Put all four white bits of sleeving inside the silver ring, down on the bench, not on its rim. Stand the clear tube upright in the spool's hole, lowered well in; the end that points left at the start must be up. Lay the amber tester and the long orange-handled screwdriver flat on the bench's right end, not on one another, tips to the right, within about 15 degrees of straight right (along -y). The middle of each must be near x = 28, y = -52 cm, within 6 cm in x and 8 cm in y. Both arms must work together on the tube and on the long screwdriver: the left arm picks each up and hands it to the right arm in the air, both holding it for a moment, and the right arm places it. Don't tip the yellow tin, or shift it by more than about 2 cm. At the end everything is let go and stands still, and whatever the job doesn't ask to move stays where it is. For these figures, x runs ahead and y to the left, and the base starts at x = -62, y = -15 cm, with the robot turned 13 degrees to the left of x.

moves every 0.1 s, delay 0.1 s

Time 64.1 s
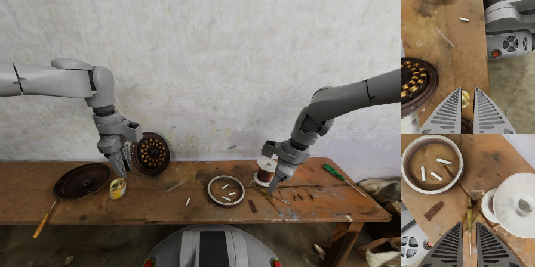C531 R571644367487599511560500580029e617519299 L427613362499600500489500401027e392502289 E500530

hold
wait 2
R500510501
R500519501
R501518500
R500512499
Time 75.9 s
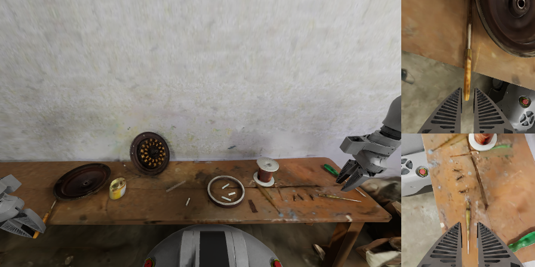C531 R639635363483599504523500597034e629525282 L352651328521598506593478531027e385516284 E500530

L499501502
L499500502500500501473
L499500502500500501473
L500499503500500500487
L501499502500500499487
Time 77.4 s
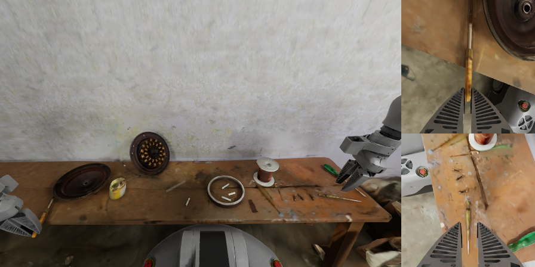C531 R639635363483599504523500597034e629525282 L351649328519598507590480538014e384515282 E500530

L501463504
L500449503
L502462509
L502483509
L500497502
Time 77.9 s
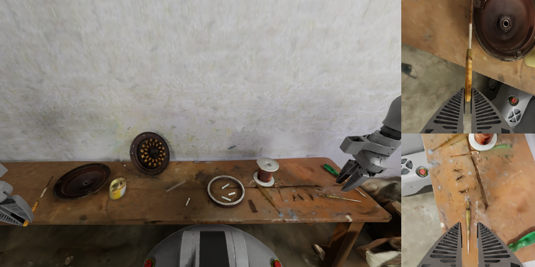C531 R639635363483599504523500597034e629525282 L352634329519598508590479538014e383509275 E500530

Le501498502
Le501498503
L498496507
L499499503
L498502497
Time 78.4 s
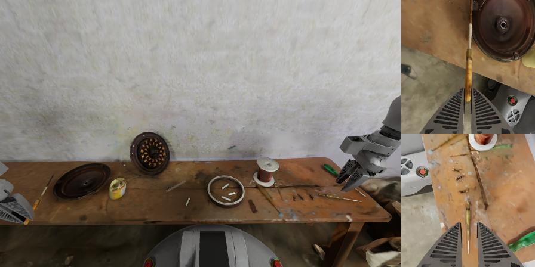C531 R639635363483599504523500597034e629525282 L352633329519598508590479538014e383508275 E500530

L499501498
hold
hold
L503494515503504501490e502496504
L515476551508515503490e508484511
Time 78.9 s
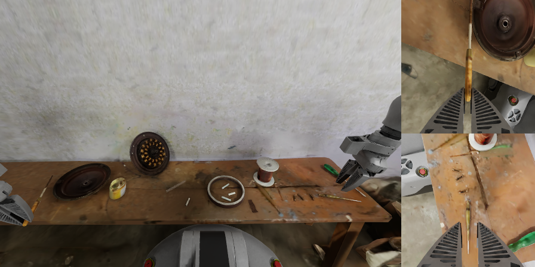C531 R639635363483599504523500597034e629525282 L352634329519598508590480538014e384507276 E500530

L541450595515531506490e516468519
L572432613519545509490e526455523
L553453572512531506490e518468514
L573447564512535506490e524465514
L609443557511549508490e535455516
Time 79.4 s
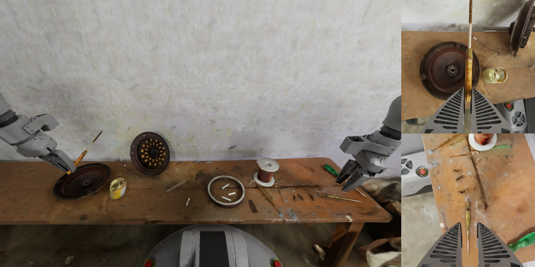C531 R639635363483599504523500597034e629525282 L375611368518596521598486484014e392493283 E500530

L586454541508537505490e527466511
L584467515505535506490e529469508
L597473496502542507490e536465506
L600474486501543506490e538465504
L557488483499527505490e525479502
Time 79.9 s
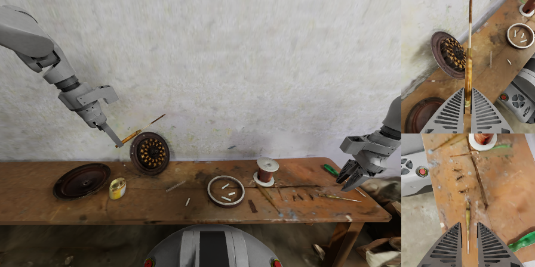C531 R639635363483599504523500597034e629525282 L423591379523596517563498422014e406476287 E500530

L522496490499511503490e511491500
L505500497
hold
hold
hold
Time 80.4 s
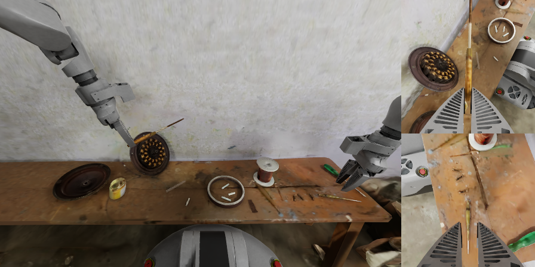C531 R639635363483599504523500597034e629525282 L433590375523597512549500413014e412472288 E500530

L504501500500500499490e500501502
L516505504499498497490e502505509
L536510508496496493490e506511519
L551517509493494490490e509518528
L564524506491493488490e511524534
L576528501488492485490e512530537
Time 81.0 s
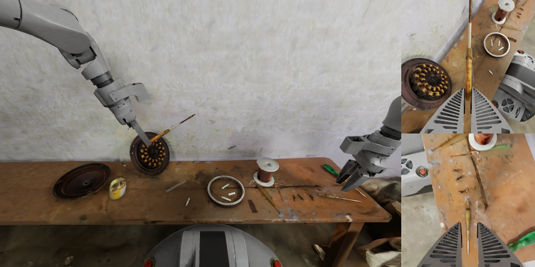C531 R639635363483599504523500597034e629525282 L451592379533594510553490416014e415477295 E500530

L585529494485491482490e513536538
L589528486482491481490e513542537
L590523480480491480490e512546535
L586517475478491479490e511549531
L577511473477492480490e509549526
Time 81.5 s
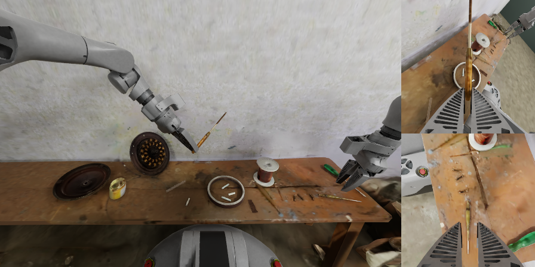C531 R639635363483599504523500597034e629525282 L497598376563578494554451431014e421494311 E500530

L566505475479493482490e508546521
L552502478481494485490e506540515
L537499483485496488490e505531510
L521500489490498493490e503520506
L508502495495499497490e501509503
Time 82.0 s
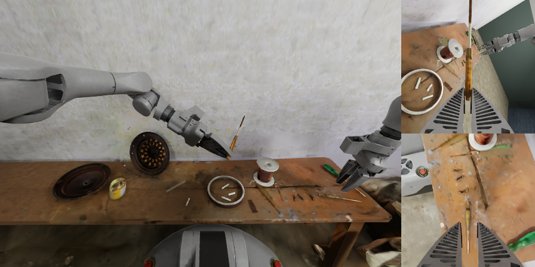C531 R639635363483599504523500597034e629525282 L525597366582554481542421455014e424511319 E500530

L502501498
hold
hold
hold
R492497506501497501500e500499501
R469488521505489501500e497494505
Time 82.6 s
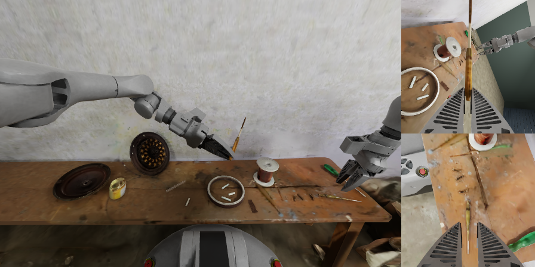C531 R638635363483598504523500597034e628524283 L526597365583553480541419457014e424513320 E500530

R436473539509477501500e494488511
R404456552513466501500e490481516
R381444550516458501500e487476519
R367436538518453500500e485471518
R361431520519451499500e484468517
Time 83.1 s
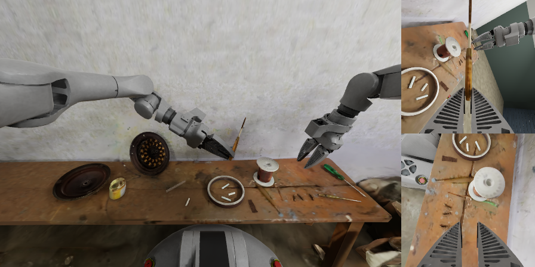C531 R598617382478597513472481594034e624517288 L526597365583552480541419458014e424513320 E500530

R366432500519451497500e483468514
R380439482518454496500e484469511
R402452471515460496500e485473508
R428466470511468496500e487478506
R457480479507480497500e491486504
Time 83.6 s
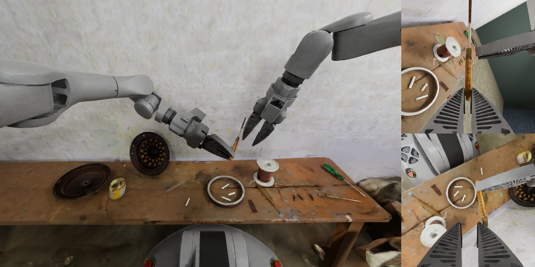C531 R541589378470593521416464540034e617504294 L526597365583552480541419458014e424513320 E500530

R482491491503492499500e496494502
R494496498
R497497500
R497497501
R497498501
R497498500
R498498500
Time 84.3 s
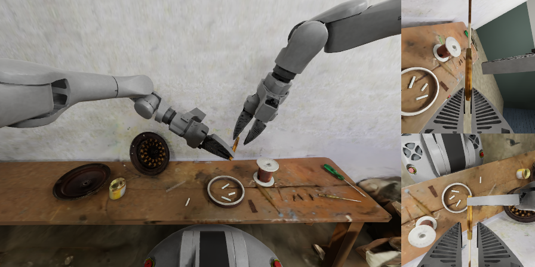C531 R533586375470593521411465528034e615501295 L526597365583552480541419458014e424513320 E500530

R498499500
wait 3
R497508502
R495514504
R496518504
R498516503
R499513503
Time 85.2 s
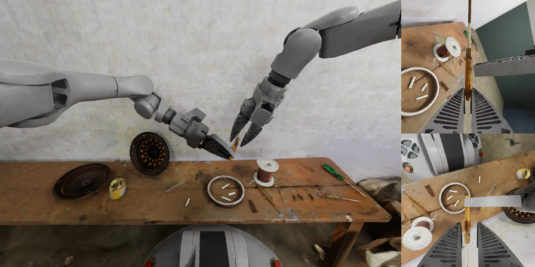C531 R531589376469593521411464527034e614501297 L526597365583552480541419458014e424513320 E500530

R499511502
R500510502
R500509502
R501507502
R501507502
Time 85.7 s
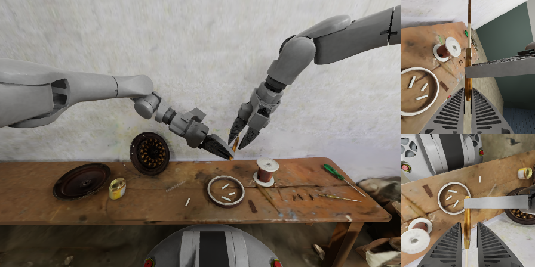C531 R530593376469593521411464527034e614503298 L526597365583552480541419458014e424513320 E500530

R501507502
R501508502
R502506501500500499466
R502504501500500499466
R501503500500501500484
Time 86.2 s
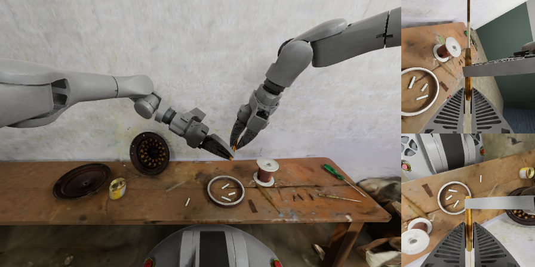C531 R530594377470593522411464527015e613503299 L526597365583552480541419458014e424513320 E500530

R501503500500501500486
R501503500500501500486
R501502500499500500486
hold
hold
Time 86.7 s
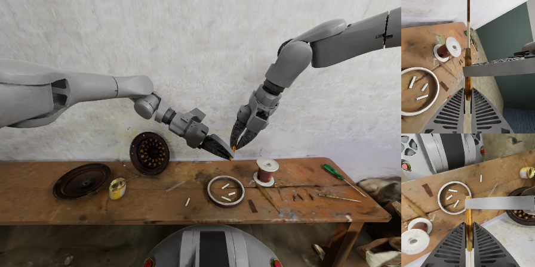C531 R530595377470593522410465527014e613503299 L526597365583552480541419458014e424513320 E500530

hold
hold
L500500500500500500515
L500500500500500500515
L500500500500500500514
hold
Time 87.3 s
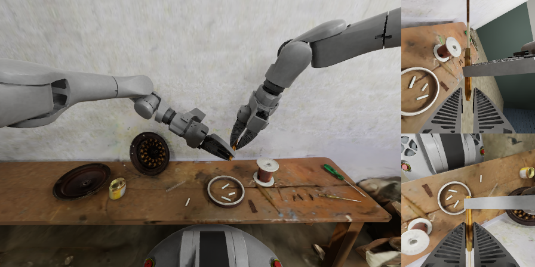C531 R530595377470593521411465527014e613503299 L526597365583552480541419458025e424513320 E500530

L494497502
L488493503
L477488506
L469483508
L478490507
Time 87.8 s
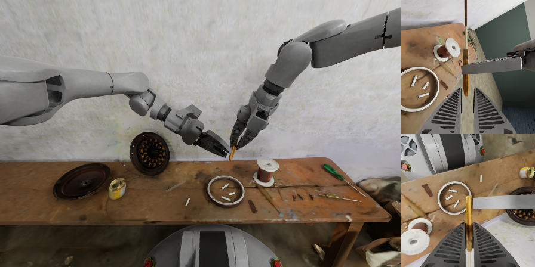C531 R530595377470593521411465527014e613503299 L521593366583551479540419458026e423512319 E500530

L491498504
L496503501
L497503500
L497503500
L497503500
L498502500
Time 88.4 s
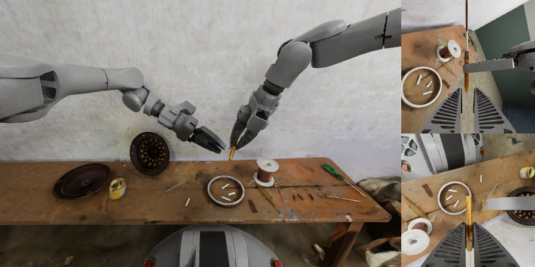C531 R530595377470593521411465527014e614504298 L517591367583552480540419458026e422510318 E500530

hold
R523507510498509501490e507505495
R584529526491532503490e522519482
R661560526483558504490e537535465
R618544514488541503490e526526474
R635558482485546503490e526531467
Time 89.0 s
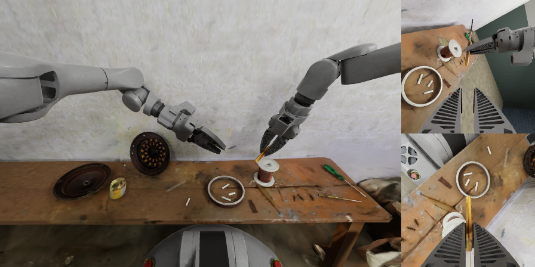C531 R568610383477595520435470570014e622511291 L517591367583552480541419458026e422510318 E500530

R591541481489533503490e517521476
R627566445482544501490e520530464
R627572415479550503490e519533458
R592554433485535501490e513524469
R540524463493518502490e506513483
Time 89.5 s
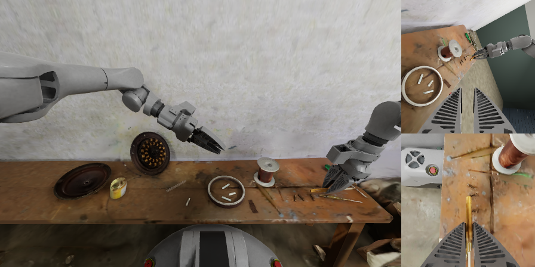C531 R626640357483599505502496600014e631524275 L517591367583552480541419458026e422510318 E500530

R517510484497508501490e502506492
R510507490498504500490
hold
hold
hold
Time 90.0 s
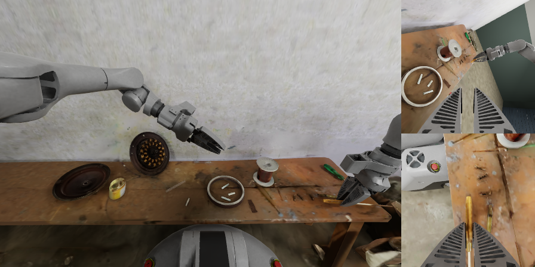C531 R633644350482598502513500599014e632527272 L517591367583552480541419458026e422510318 E500530

R500510501
R500521501
R499518501
R499511500
R498503503501500500514
R498500504501500500514
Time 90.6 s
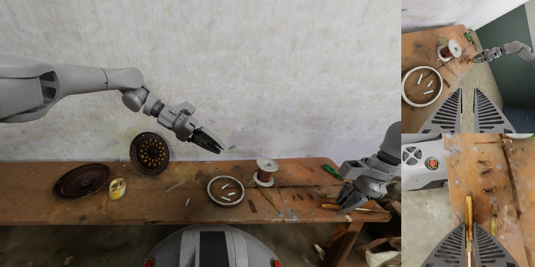C531 R633651350482598502513501599014e632529273 L517591367583552480541419458026e422510318 E500530

R499499504501499500513
R499499504
R499494504
R500489503
R501475501
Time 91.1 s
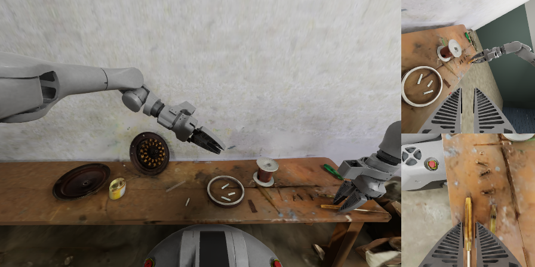C531 R633650351482598502513500599026e632529273 L517591367583552480541419458026e422510318 E500530

R501465500
R500465504501501500510
R500471504501500500510
R501485502500500500506
R501495501
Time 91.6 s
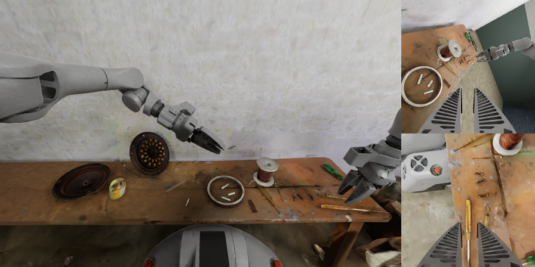C531 R633637351482598502513500599034e633526269 L517591367583552480541419458026e422510318 E500530

Re501503497
hold
hold
hold
hold
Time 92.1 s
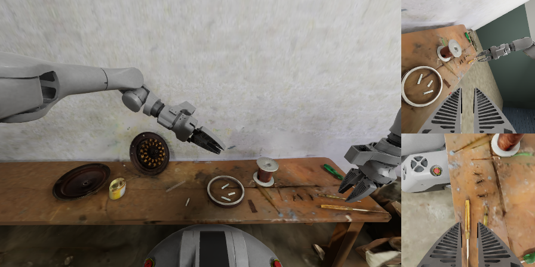C531 R633636351482598502513500599034e633526269 L517591367583552480541419458026e422510318 E500530

L497510500502501503500e500500500
L487535498505503511500e502500501
L473564498509505521500e504500502
L458582502514508529500e507499503
L446584510518511533500e509499504
L439574520520513533500e510499504
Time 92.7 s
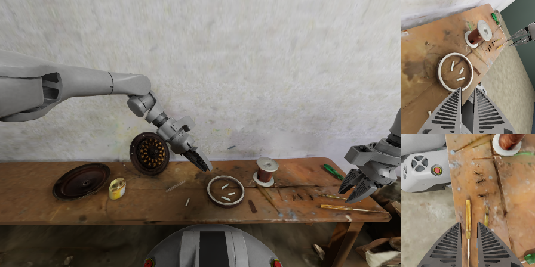C531 R633636350482598502513500599034e633526269 L502619369558580485560445443026e423510318 E500530

L440558527521513530500e509500504
L449540531520512525500e507499503
L464523529517510519500e506499502
L481511520510507511500e505500502
L495503508504504504500e502500501
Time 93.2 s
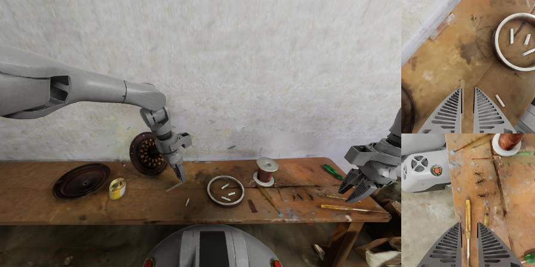C531 R633636351482598502513500599034e633526269 L475643382516598508561497421026e427509320 E500530

L501501501
L502501500
hold
hold
L501503500
L501505500
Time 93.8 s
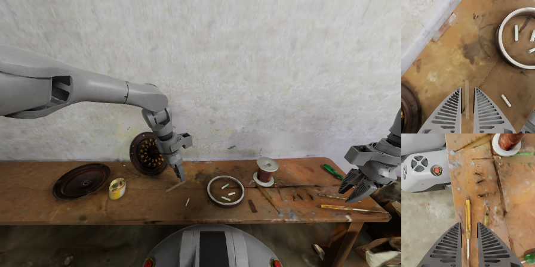C531 R633636351482598502513500599034e633526269 L474643384514599510559500419026e428510320 E500530

L500506500
L499507501500499500500
L499507501
L500507501
L501506501
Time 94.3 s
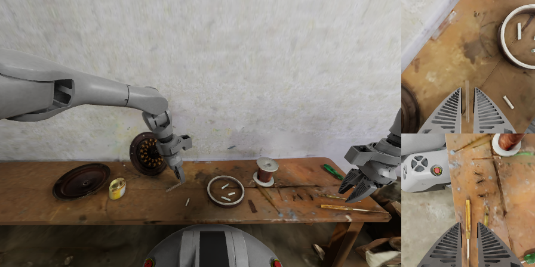C531 R633636351482598502513500599034e633526269 L474646384514599510560500420026e428511320 E500530

L501507500
L500507500500499500500
L499507501
L500504500
L501504500
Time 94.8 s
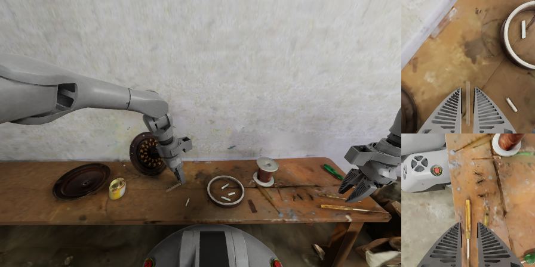C531 R633636351482598502513500599034e633526269 L474648384513599511560501420026e428513321 E500530

L501506500
L501505500
L500504500
L500503500
L500503500
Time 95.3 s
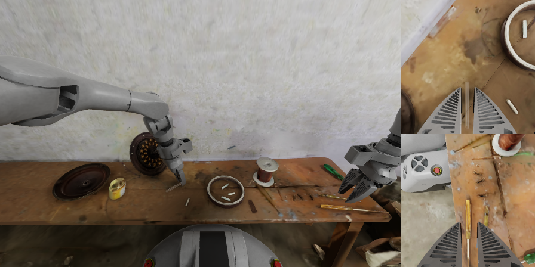C531 R633636351482598502513500599034e633526269 L474650384514598511560500420026e429514321 E500530

L500503500
L500503501
L500503501
L499503501
L499503500
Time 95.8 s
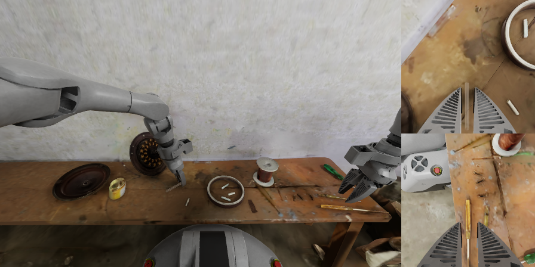C531 R633636351482598502513500599034e633526269 L475651384514598511560500420026e429514321 E500530

L500503500
L500503500
L500503500
L500500500
hold
L500499500
L500499499
hold
L500499499499500500480
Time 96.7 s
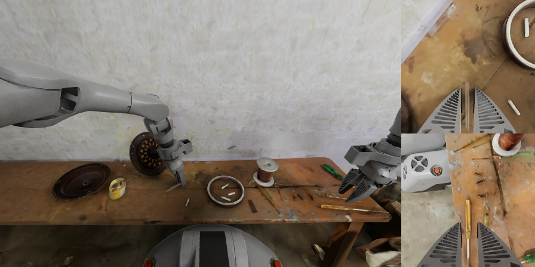C531 R633636351482598502513500599034e633526269 L474651384513598511560501420027e429514321 E500530

L501499499499499499480
L499500500500499500493
hold
L502500498
L502500498
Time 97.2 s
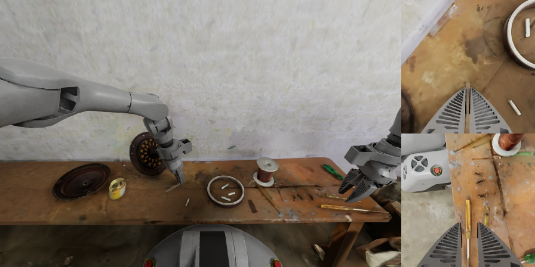C531 R633636351482598502513500599034e633526269 L474651384513598511561501421007e428514321 E500530

L501496499
L501491500
L501474500
L500461501
L500461503500508500500
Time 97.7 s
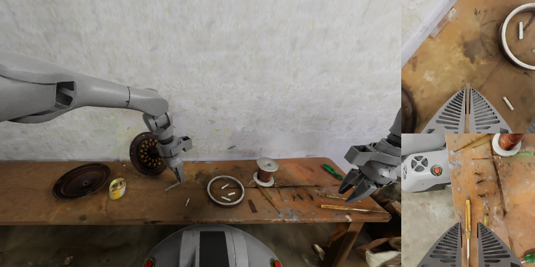C531 R633636351482598502513500599034e633526269 L474645383513599510561500421007e428511320 E500530

L500469503500515500500
L500473504501518500500
L502472504502519499500
L502472504502519499500
L502472504501518500500
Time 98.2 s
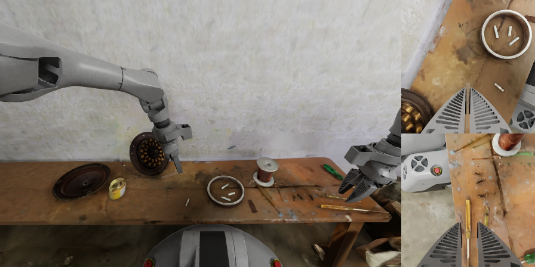C531 R633636351482598502513500599034e633526269 L474630383516599505538499407007e428501317 E500530

L501472504501518500500
L501472505501519500500
L500482505501511500500
L501493505502503500500
L499500503
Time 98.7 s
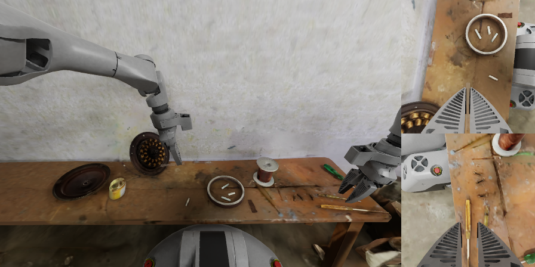C531 R633636351482598502513500599034e633526269 L475620383517599501513499401007e429494315 E500530

hold
hold
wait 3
L501499501500502500500e499500500
L507497503502506499500e498500499
L518493507506511498500e497499498
